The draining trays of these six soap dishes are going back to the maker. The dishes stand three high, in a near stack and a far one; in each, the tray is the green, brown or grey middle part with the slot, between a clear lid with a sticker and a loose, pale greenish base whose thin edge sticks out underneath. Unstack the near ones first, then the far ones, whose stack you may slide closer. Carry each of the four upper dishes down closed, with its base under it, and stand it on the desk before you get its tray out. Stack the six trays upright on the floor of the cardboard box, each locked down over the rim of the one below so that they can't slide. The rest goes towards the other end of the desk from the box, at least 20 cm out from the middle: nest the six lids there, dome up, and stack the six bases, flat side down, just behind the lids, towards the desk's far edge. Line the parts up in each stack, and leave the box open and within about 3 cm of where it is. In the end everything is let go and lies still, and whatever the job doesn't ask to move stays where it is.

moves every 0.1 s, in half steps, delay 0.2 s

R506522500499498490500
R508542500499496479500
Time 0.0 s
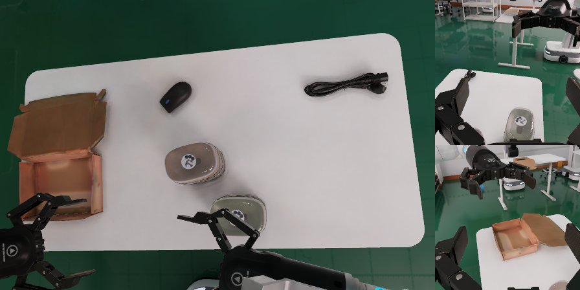C578 R460608227402511519519503598103e563602159 L436612233597513521521497402103e333605162

R521578504499492462500
R530604504500488449500
R537616509503486443500e504438558
R535616513505486442500e495438561
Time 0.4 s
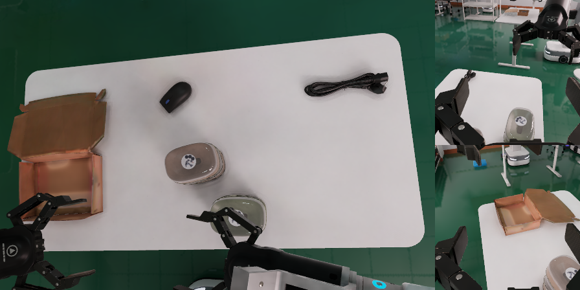C578 R463626226407536512514503599103e563597165 L436612233597513521521497402103e333605162

R541616522505486439500
R535614524505484439500
R528610520503482443500
R522608517503482446500e447464580
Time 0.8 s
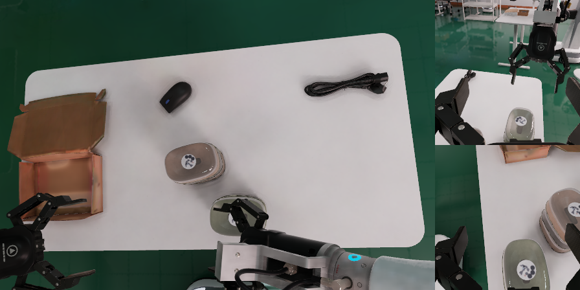C578 R472654227430572504506500600103e560588177 L436612233597513521521497402103e333605162

R513580521500486460500e453466566
R505548534503490475500
R497518528504496487500
R493504507
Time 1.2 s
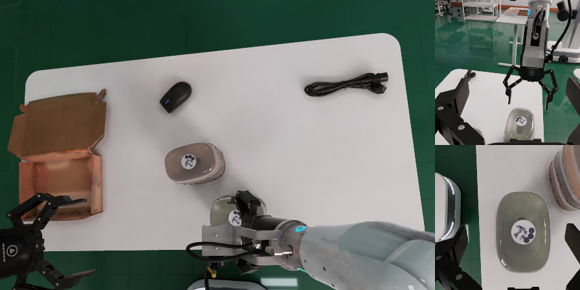C578 R477672231454589498497500600103e552583189 L436612233597513521521497402103e333605162

R497498503
hold
hold
R501518499500504503500
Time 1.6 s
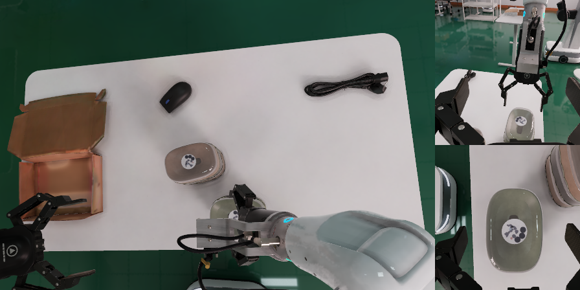C578 R477673231456590498496500600103e550584191 L436612233597513521521497402103e333605162

R506534494500508506500
R509550489497506503500
R507554490
R501552493e501512493
R499552493e501512493
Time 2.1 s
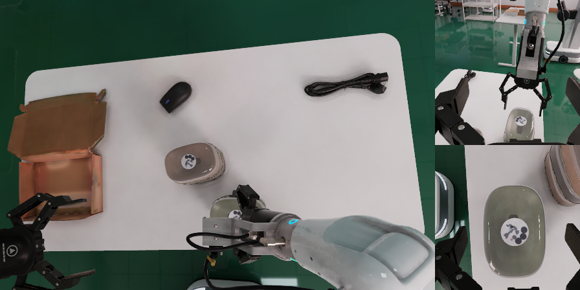C578 R477680232454589500499499600103e551587189 L436612233597513521521497402103e333605162

R500546500
R500546500
R499538496
R499530496
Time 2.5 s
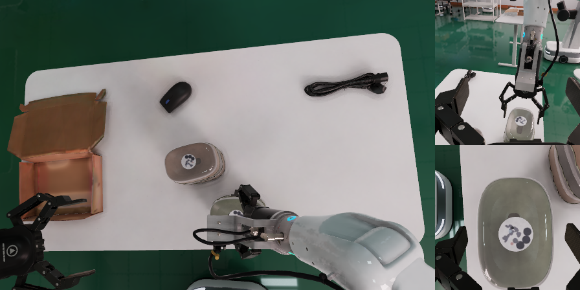C578 R477690232454589500499499600103e551590188 L436612233597513521521497402103e333605162

R499524499
R500526497
R499526496
R500526494
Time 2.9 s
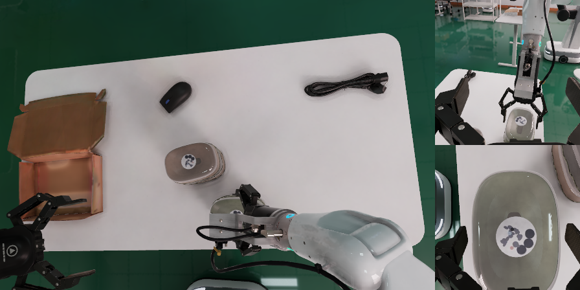C578 R477694232454589500499500600103e549592188 L436612233597513521521497402103e333605162

R500524494
R501524496
R500522497
R500520497
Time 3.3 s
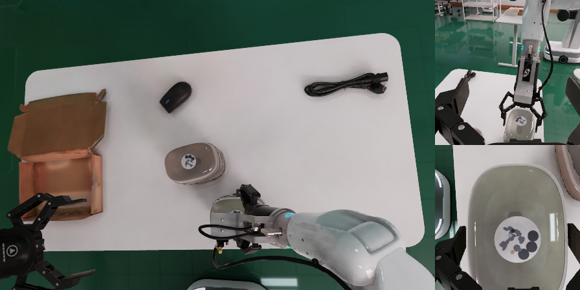C578 R477699232454589500499500600103e548594188 L436612233597513521521497402103e333605162

R499514499
R501510499
R501504499500500500484
R500502497500502500484
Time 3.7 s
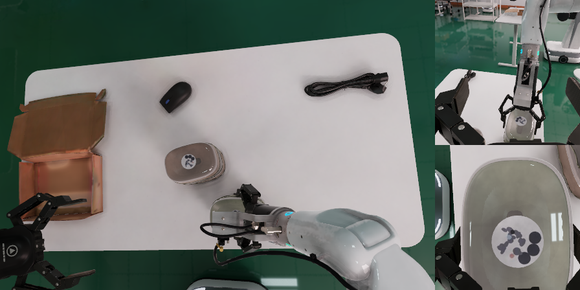C578 R477701232454589500499500600103e548596188 L436612233597513521521497402103e333605162

R500502497500502500488
R501502496500500500488
R503502497500500500488
hold
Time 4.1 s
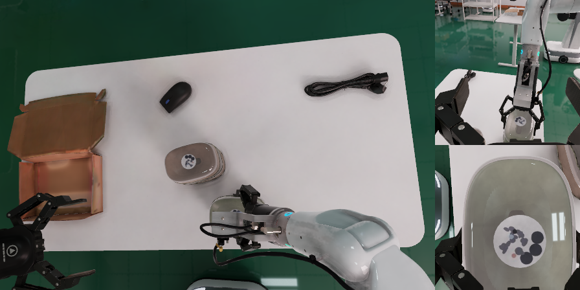C578 R477701232454589500500500600099e548596188 L436612233597513521521497402103e333605162

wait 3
R501486501
R501470504
R476464507
R446464505
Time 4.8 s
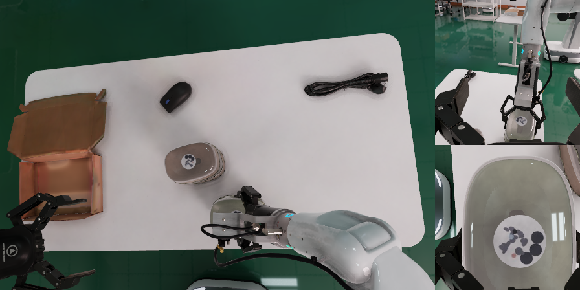C578 R478700231455589499500500600099e548595188 L436612233597513521521497402103e333605162

R405462498
R374458498
R353452502504496501490
R349450506
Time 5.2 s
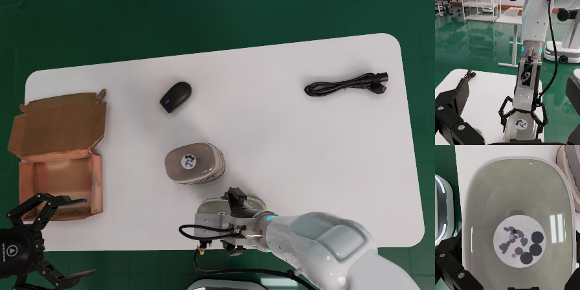C578 R464694230455589500502501600099e543594193 L436612233597513521521497402103e333605162

R353472496504494504490
R363496480503494503490
R403554467
R431594461
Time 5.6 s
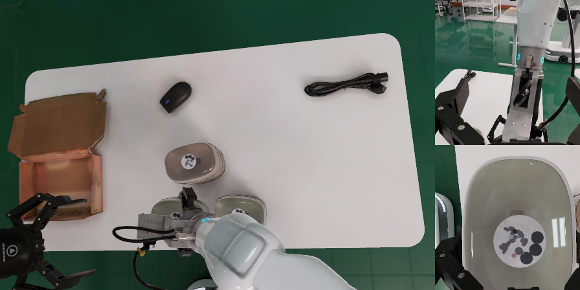C578 R438690230455589501503500600099e530596200 L436612233597513521521497402103e333605162

R471626467
R483630480
R492602497
R491570503
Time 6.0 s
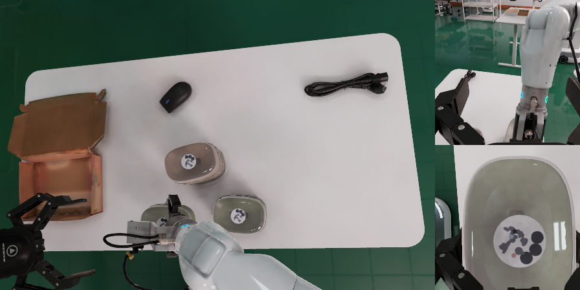C578 R431712227455589501500499600099e521605198 L436612233597513521521497402103e333605162

R486530506
R487506501
R487494501
R491494503
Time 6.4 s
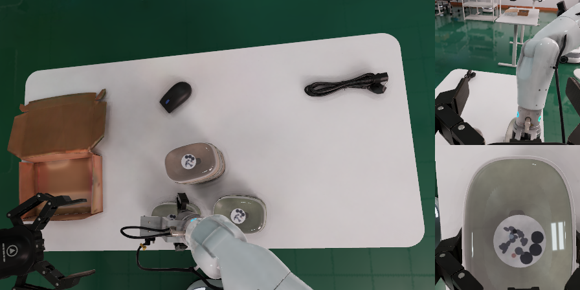C578 R431721227455589500501500600099e517611196 L436612233597513521521497402103e333605162

R491494503
R491494503
R493496504
R496496504
hold
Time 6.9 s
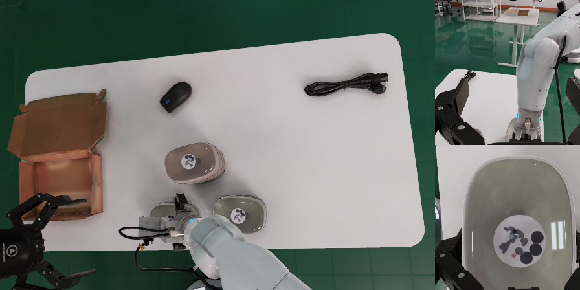C578 R430721227454589500501500600099e517611196 L436612233597513521521497402103e333605162

hold
hold
hold
R500510497
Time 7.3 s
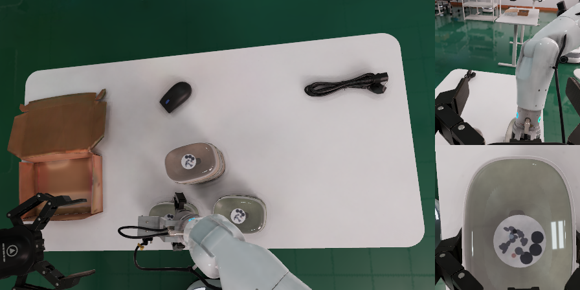C578 R430721227454589500501500600099e517611196 L436612233597513521521497402103e333605162

R499518496
R499524493
R500526494
R501518499500502500514
R500508500500502500505 Le492488497
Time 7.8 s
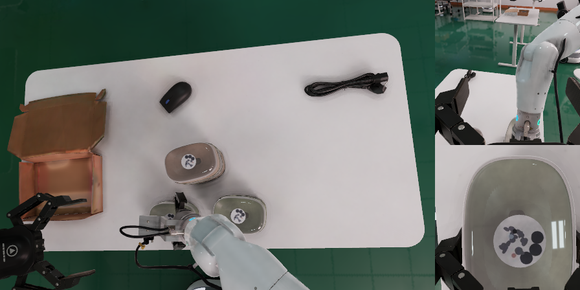C578 R430724227454589501501499600099e516612195 L436612233597513521521497402103e333604162

R501494501 Le490486499
R503484503 L497500503
R506470503
R506462503
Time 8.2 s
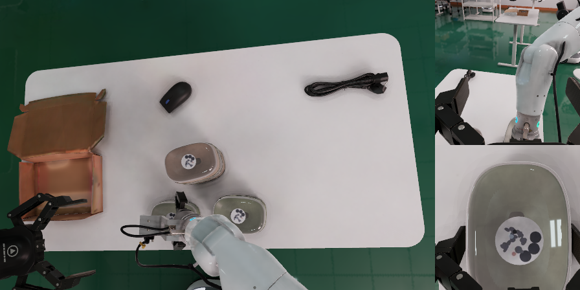C578 R429723227454589501502500600103e516612195 L436612234597513521521497402103e332603161

R507468501e517474514
R508476500e515476513
R507486501501500499477
R504494501500500500477 Le493488499
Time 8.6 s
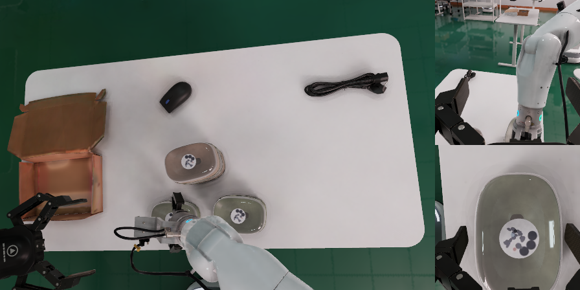C578 R429717227454589501502500600103e518609197 L436612233597513521521497402103e332603161

R507500501500498500483 Le492486497
R507502504500500500489
R507482510500502497489
R507464513500500497489
